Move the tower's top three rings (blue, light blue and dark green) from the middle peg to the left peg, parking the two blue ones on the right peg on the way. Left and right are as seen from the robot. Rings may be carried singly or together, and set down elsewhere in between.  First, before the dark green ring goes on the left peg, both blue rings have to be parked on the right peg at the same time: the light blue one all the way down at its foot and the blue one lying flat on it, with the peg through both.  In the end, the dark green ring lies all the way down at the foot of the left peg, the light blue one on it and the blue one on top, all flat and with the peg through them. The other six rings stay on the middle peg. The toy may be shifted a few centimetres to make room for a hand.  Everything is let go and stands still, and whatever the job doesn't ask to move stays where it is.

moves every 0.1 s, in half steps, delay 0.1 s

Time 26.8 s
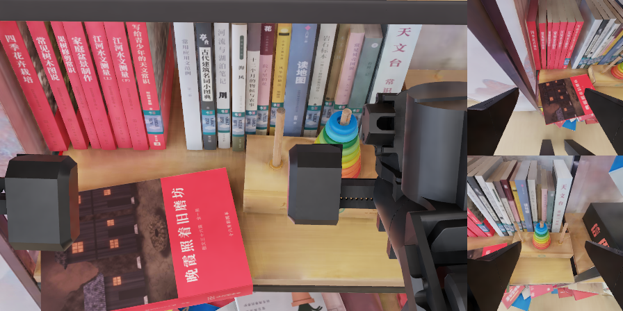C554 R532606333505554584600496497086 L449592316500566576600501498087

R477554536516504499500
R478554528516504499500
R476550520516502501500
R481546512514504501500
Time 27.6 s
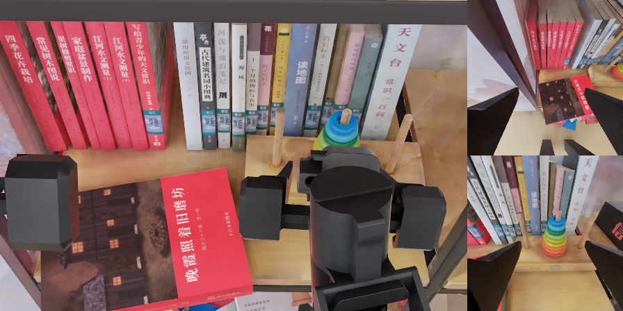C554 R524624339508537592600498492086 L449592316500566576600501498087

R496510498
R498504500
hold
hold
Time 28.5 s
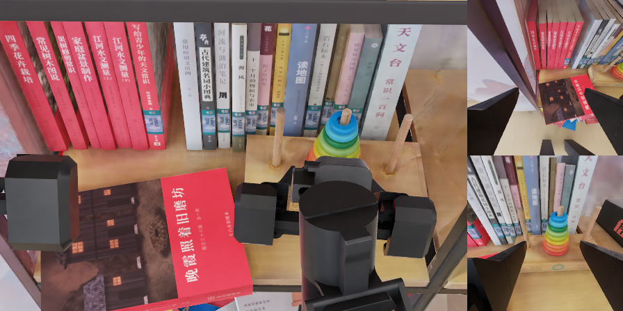C554 R525626341509536593600499490050 L449592316500566576600501498087

R508500519500498500494
R506500519500500500509
R508502523
R510502529
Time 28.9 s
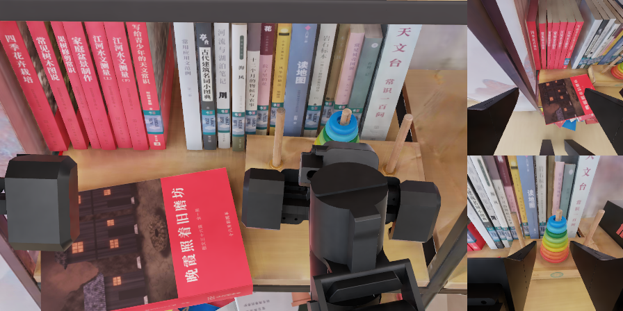C554 R526627346509536593600499491044 L449592316500566576600501498087

R508500521
R506502521
R508502525500498502500
R512502527
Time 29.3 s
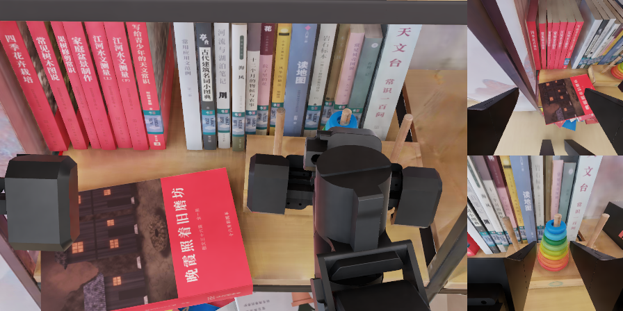C554 R528627350509536593600499491044 L449592316500566576600501498087

R506500519
R504502520
R504500526
R506502527
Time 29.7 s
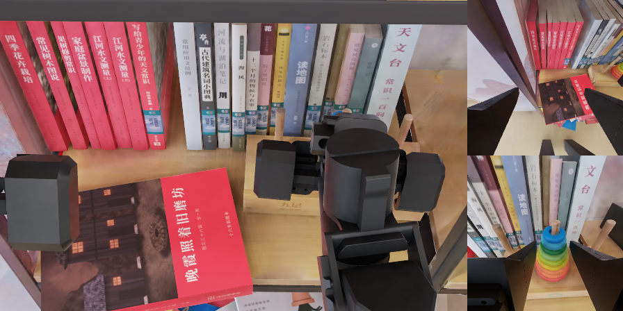C554 R529627355508536593600500491044 L449592316500566576600501498087

R504500526
R502500528
R500500522
R501500510500500500483
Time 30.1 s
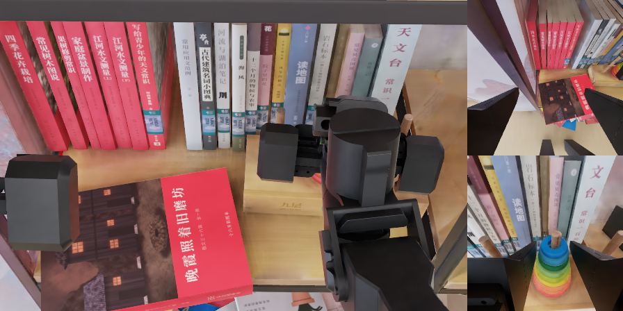C554 R530628360508536593600500491044 L449592316500566576600501498087

R502498502500500500483
R500500500500500500492
R500502500500500500493
R500498500500500500493
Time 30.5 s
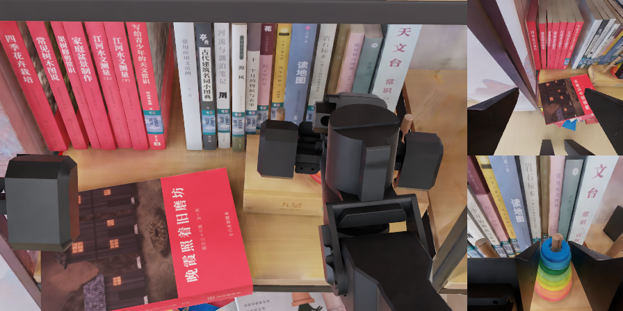C554 R530628360508536593600500491034 L449592316500566576600501498087

R498500500500500500494
R500488500500500500504
R504476498
R504478498
R502476500
R500476500
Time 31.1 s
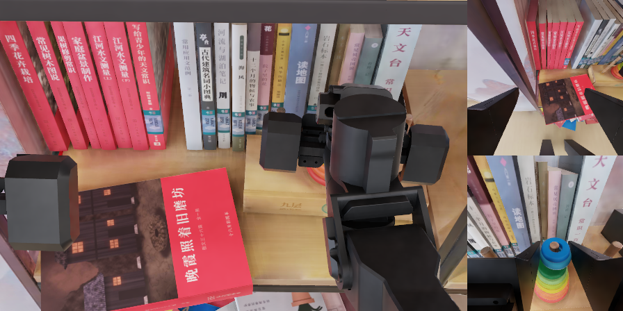C554 R530624360509537593600500491034 L449592316500566576600501498087

R500470500
R500480500
R500480500
R500474500
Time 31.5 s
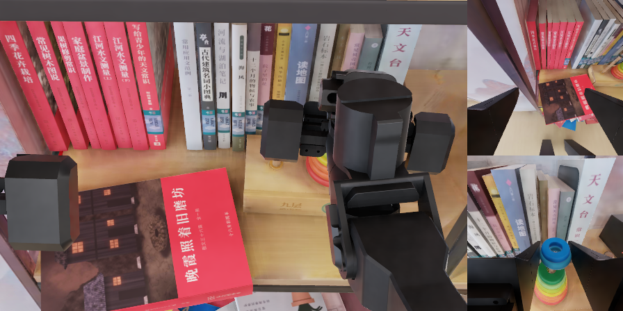C554 R530619360508537593600500491034 L449592316500566576600501498087

R500478500
R498492500
hold
hold
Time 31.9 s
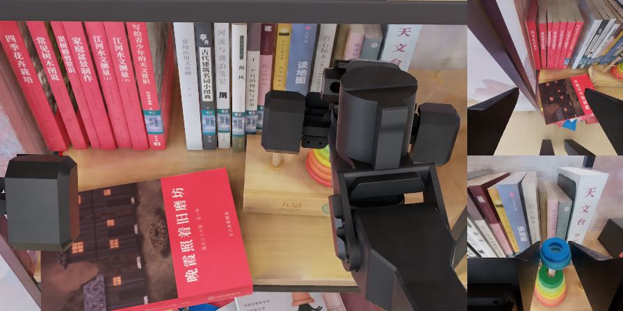C554 R530616360508536593600500491034 L449592316500566576600501498087

hold
R536502497
R601504491
R620504486
R565500489
R510500497
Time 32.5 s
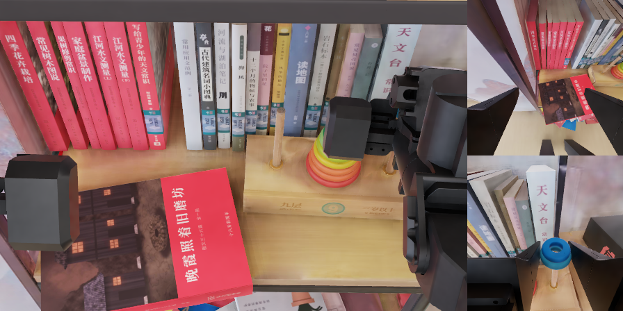C554 R548617359508537593600500491034 L449592316500566576600501498087

R496500500
R498498502
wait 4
R500506502
R496510502
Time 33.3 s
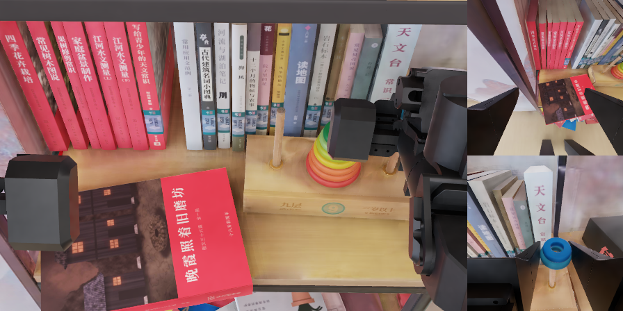C554 R547617359508536593600500491034 L449592316500566576600501498087

R498516502
R500520502
R500518500
R502518500
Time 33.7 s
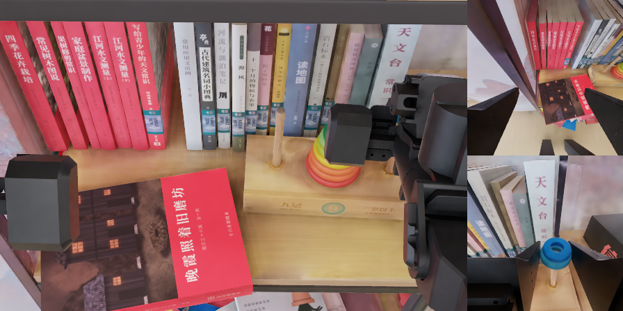C554 R547621359508537593600500491034 L449592316500566576600501498087

R502524500
R500530500
R500528500
R500526502
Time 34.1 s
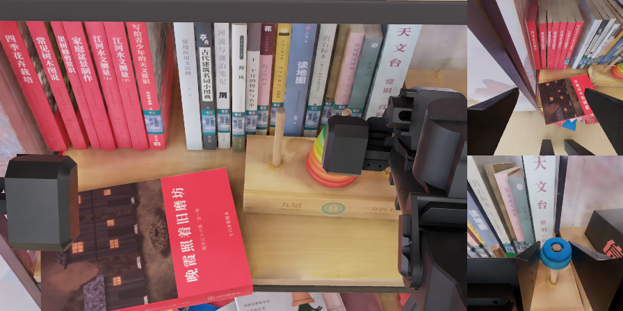C554 R547626359508537593600500491034 L449592316500566576600501498087

R500530502
R500532500
R502530500
R500530500
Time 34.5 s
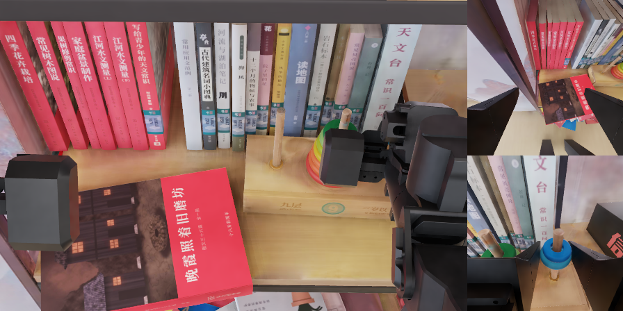C554 R547631359508537593600500491034 L449592316500566576600501498087

R500530502
R500532500
R500530500
R500530500
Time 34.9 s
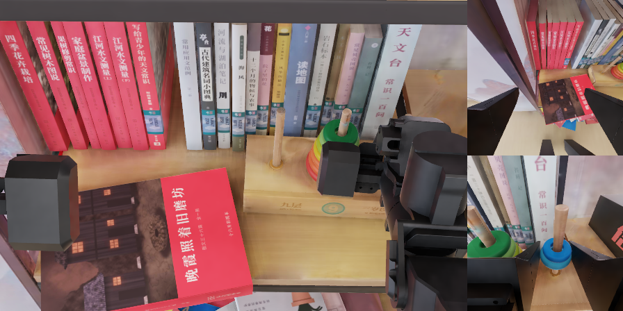C554 R547637359508537593600500491034 L449592316500566576600501498087

R500530502
R500532502
R500528500
R500526500
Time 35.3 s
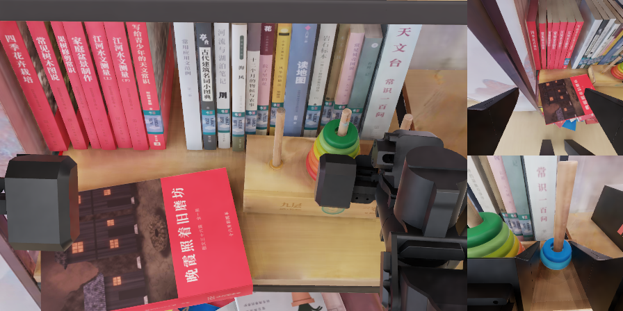C554 R547643359508537593600500491034 L449592316500566576600501498087

R502526500
R502514500500500498514
R500504500500500498508
hold
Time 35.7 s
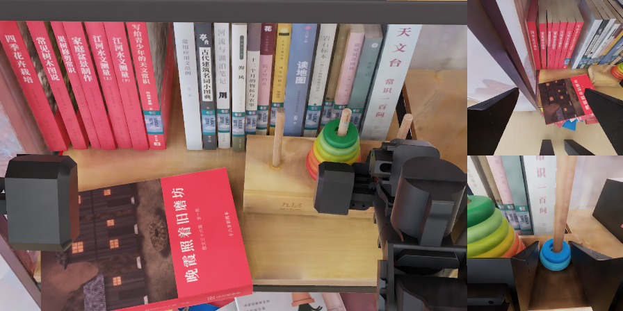C554 R547645360508536593600500491046 L449592316500566576600501498087

R500502500500500500495
R498490500
R500480498
R500472498
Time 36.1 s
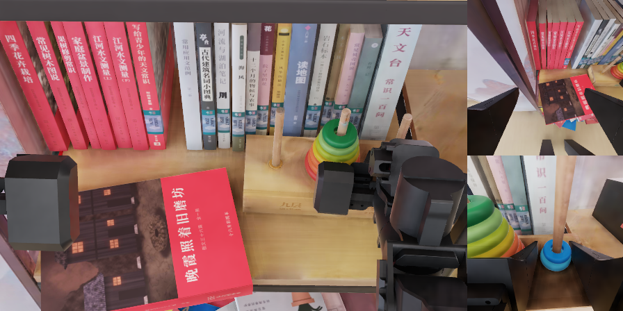C554 R547644359508536593600500491041 L449592316500566576600501498087

R500476500
R500478500
R500474498
R500468498
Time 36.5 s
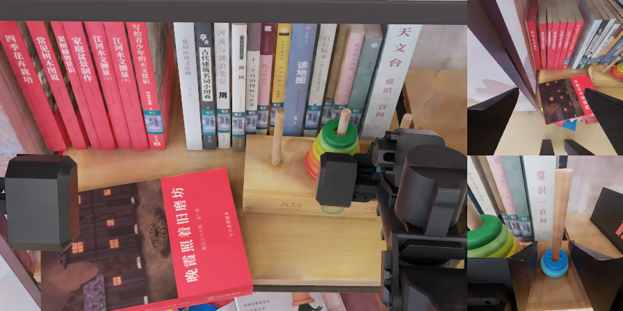C554 R547639359508536593600500491041 L449592316500566576600501498087

R500474500
R500474500
R500472500
R500468500
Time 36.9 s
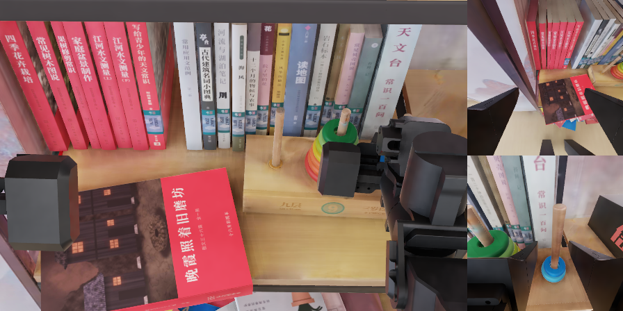C554 R547634359508536593600500491041 L449592316500566576600501498087

R500476498
R500474498
R500472498
R502468500
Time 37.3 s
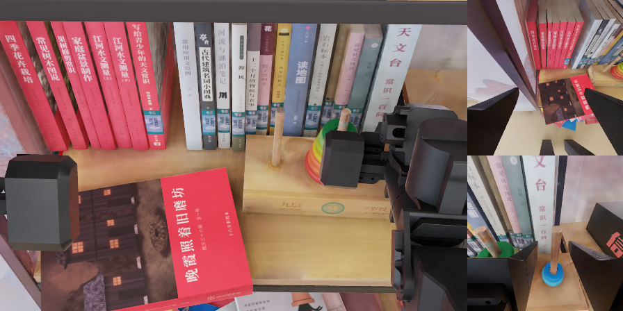C554 R547629359508536593600500491041 L449592316500566576600501498087

R502474500
R500476498
R500472498
R498468500
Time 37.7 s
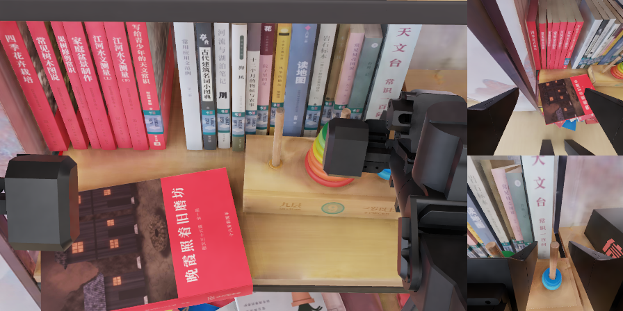C554 R547624359508536593600500491041 L449592316500566576600501498087

R500476500
R500476500
R500472498
R500472498
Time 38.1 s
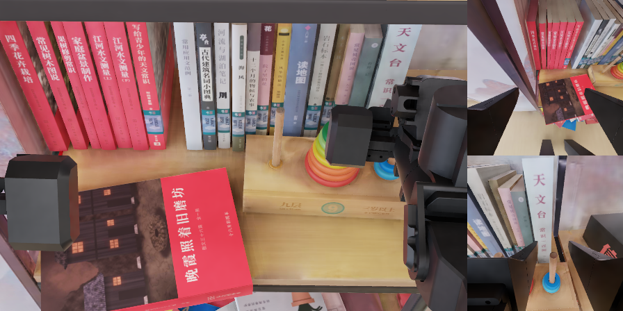C554 R547619359508536593600500491041 L449592316500566576600501498087

R500488500
hold
hold
hold
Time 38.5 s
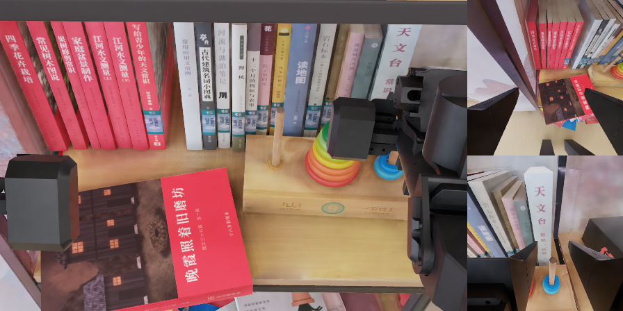C554 R547617359508536593600500491041 L449592316500566576600501498087

hold
R465500505
R402498514
R383496512
R433496504
R488498501
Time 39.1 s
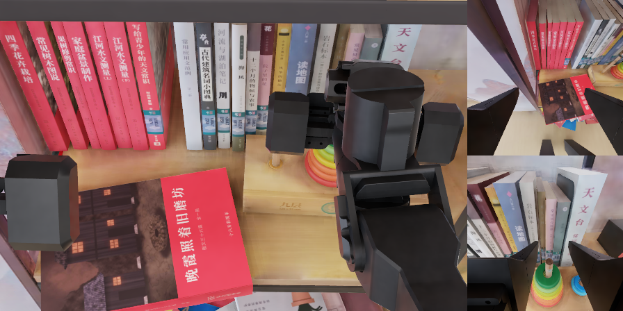C554 R529617361508536593600499492041 L449592316500566576600501498087

R506500501
hold
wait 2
R498512500500500500507
R498524500500500500507
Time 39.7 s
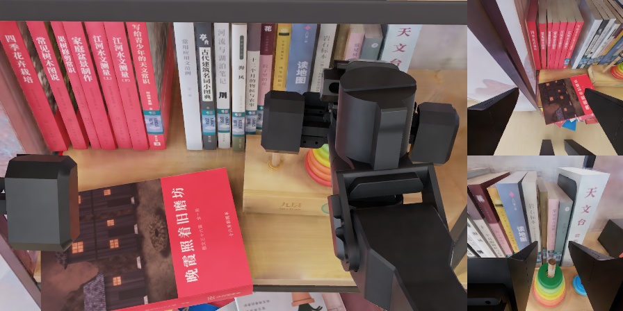C554 R530617361508536593600499491044 L449592316500566576600501498087

R498528500
R498528500
R500528498
R500532500
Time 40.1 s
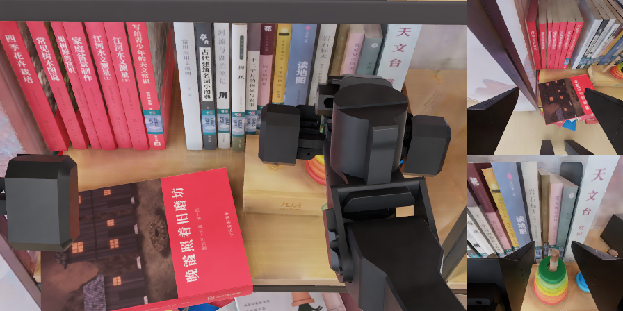C554 R530623360508536593600499492049 L449592316500566576600501498087

R500518500
R500516500
R500524500
R500520500
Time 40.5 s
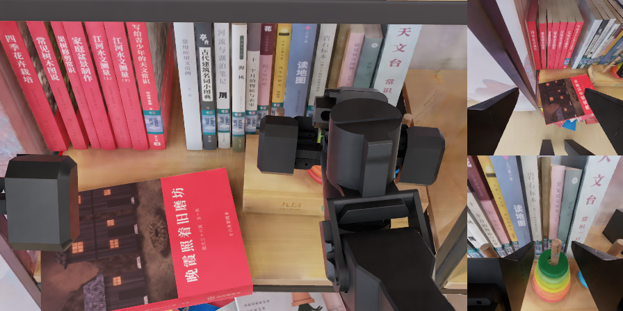C554 R530627360508536593600499492049 L449592316500566576600501498087

R498514500
R498512502
R500510502500500500482
R500504500500500500482
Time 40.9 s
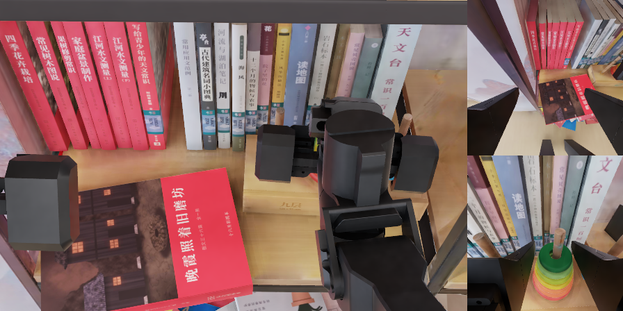C554 R529630361508536593600499491039 L449592316500566576600501498087

R500502500500500500492
R500498500500500500494
R500500500500500500494
R500500500500500500494
R504488498500500500504
R502476498
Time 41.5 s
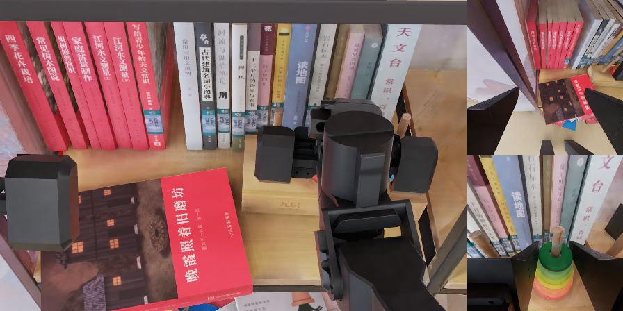C554 R529630360508536593600499491038 L449592316500566576600501498087

R502470500
R502470500
R502470498
R502470498
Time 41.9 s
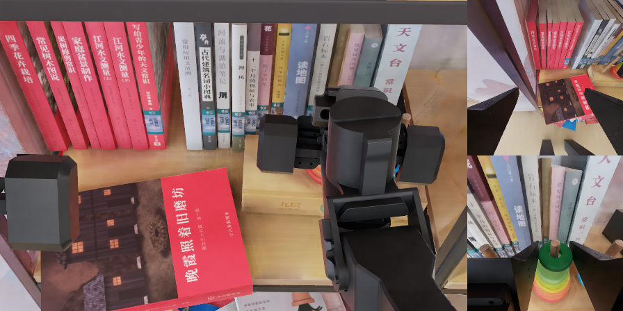C554 R530624360508536593600499491038 L449592316500566576600501498087

R502472500
R500472500
R500470500
R502472500
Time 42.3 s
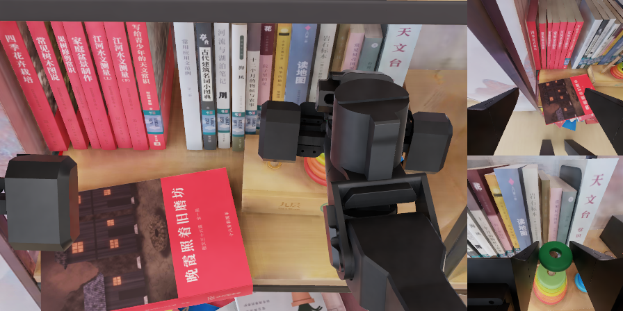C554 R530618360508536593600499491038 L449592316500566576600501498087

R502482500
R500494500
hold
hold
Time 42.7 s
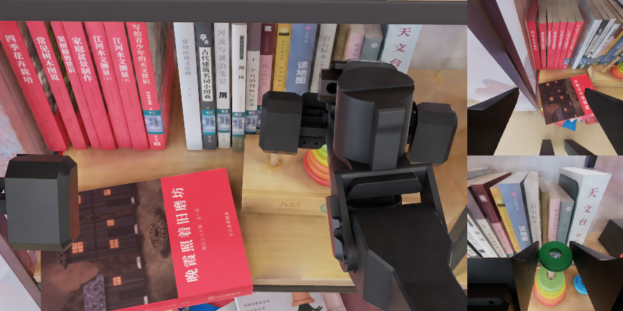C554 R530616361508536593600499491038 L449592316500566576600501498087

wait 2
R462500503
R389498505500496500500
R367498503500494500500
R426500500
R488500499
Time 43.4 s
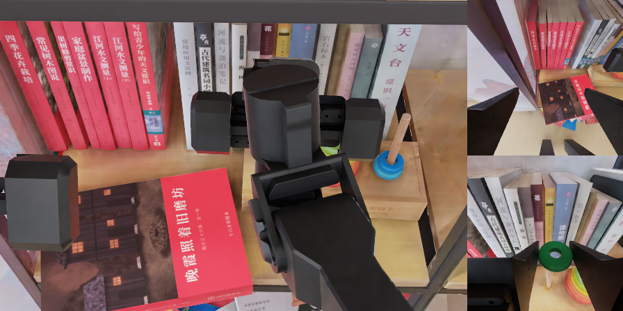C554 R510616361505536593600499495038 L449592316500566576600501498087

R506502501
hold
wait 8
R498506500
R496512502
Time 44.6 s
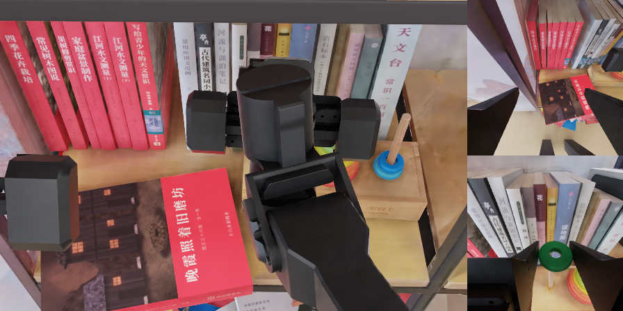C554 R511616361506536593600499494038 L449592316500566576600501498087

R496516502
R500516500
R500516500
R498518502
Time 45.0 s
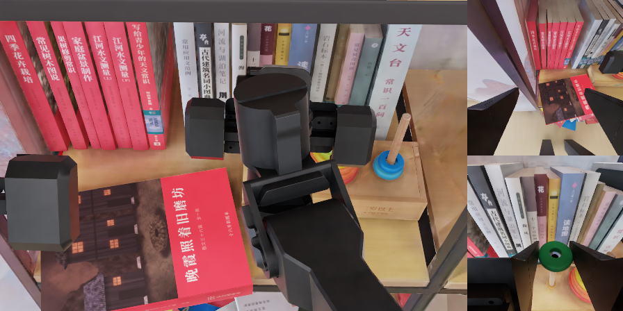C554 R511620361506536593600499494038 L449592316500566576600501498087

R498522502
R500528500
R500528500
R500528502
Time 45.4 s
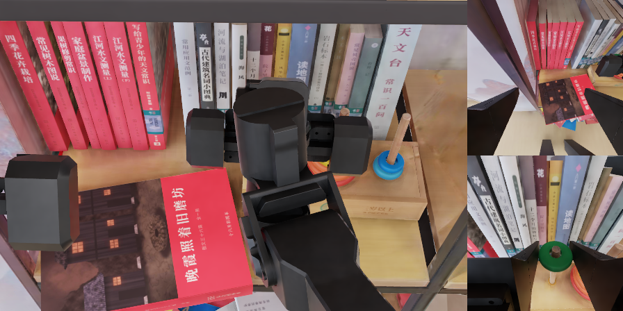C554 R511625361506536593600499494038 L449592316500566576600501498087

R500530502
R500530502
R502528502
R500528502
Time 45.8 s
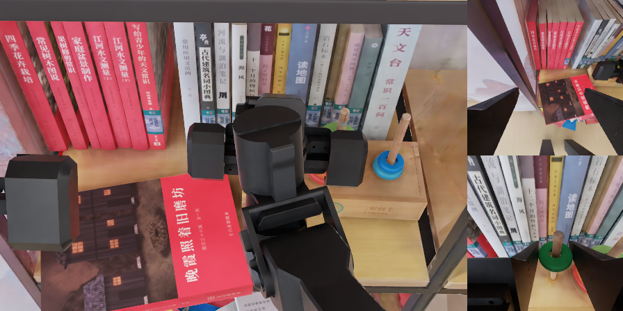C554 R511630361506536593600499494038 L449592316500566576600501498087

R498528500
R498530500
R498530502
R500528502
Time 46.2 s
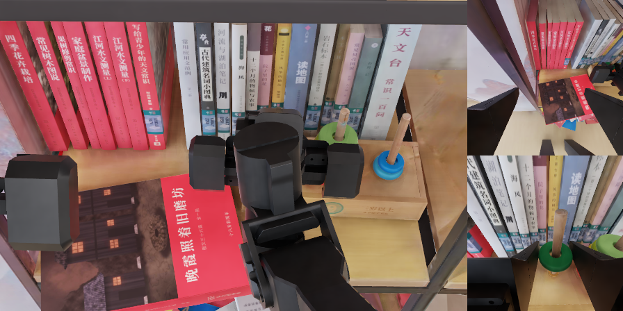C554 R511636361506536593600499494038 L449592316500566576600501498087

R500530502
R498530502
R498528502
R498526500
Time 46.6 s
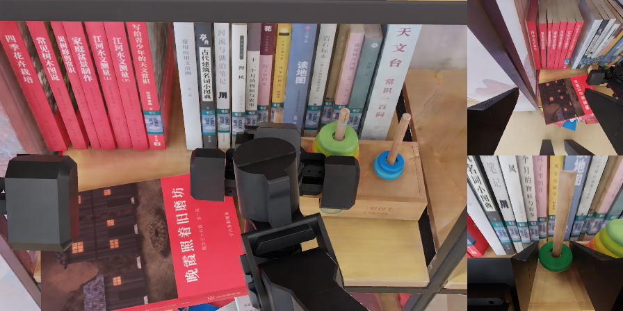C554 R511642362506536593600499494038 L449592316500566576600501498087

R500524500
R500514500500500500514
R500506500500500500511
R500498502500500500506
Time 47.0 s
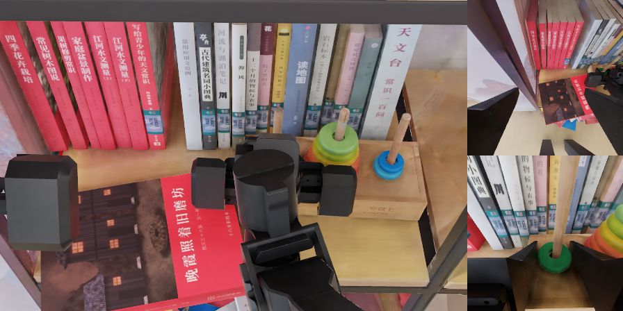C554 R511645361506536593600499494052 L449592316500566576600501498087

R500498502
R500486500
R500476498
R500468500
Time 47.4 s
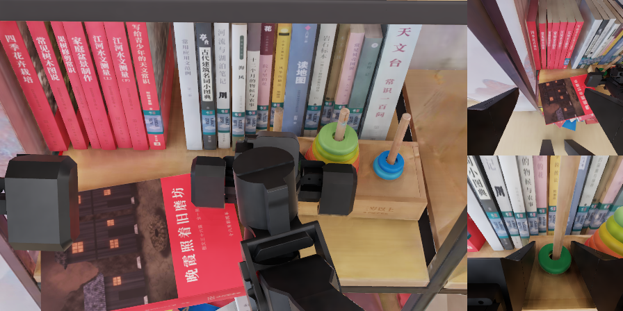C554 R511643361506536593600499494047 L449592316500566576600501498087

R498476500
R498476500
R500474500
R500468500
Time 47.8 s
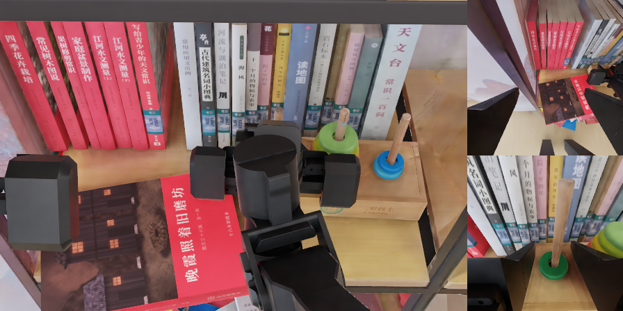C554 R511638361506536593600499494047 L449592316500566576600501498087

R500476500
R500476500
R500472498
R502468498
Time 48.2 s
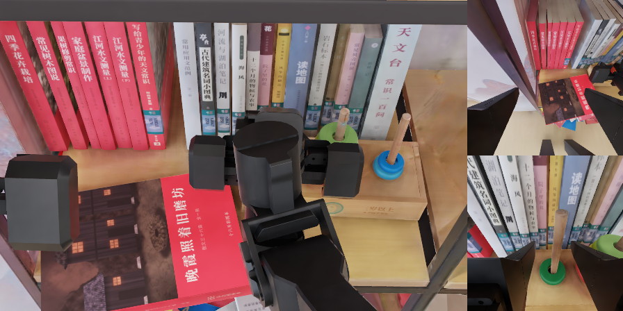C554 R511633361506536593600499494047 L449592316500566576600501498087

R500476500
R502476500
R500472500
R500468498
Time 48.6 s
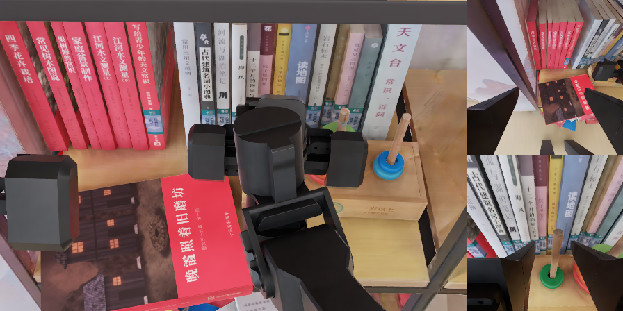C554 R511628361506536593600499494047 L449592316500566576600501498087

R500474500
R500476500
R500472500
R500468498
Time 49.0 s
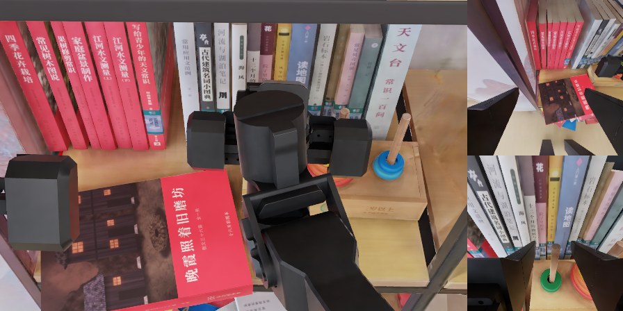C554 R511623361506536593600499494047 L449592316500566576600501498087

R500476498
R500476498
R500474500
R500474500
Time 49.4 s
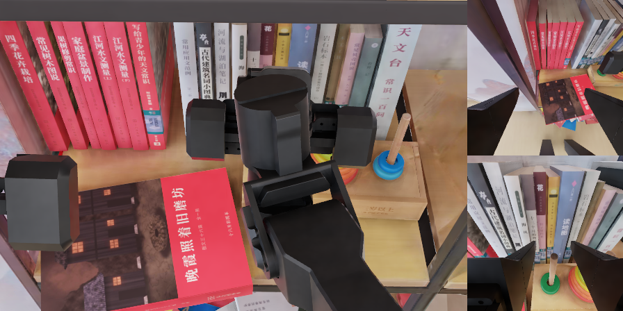C554 R511618361506536593600499494047 L449592316500566576600501498087

R500486500
hold
hold
hold
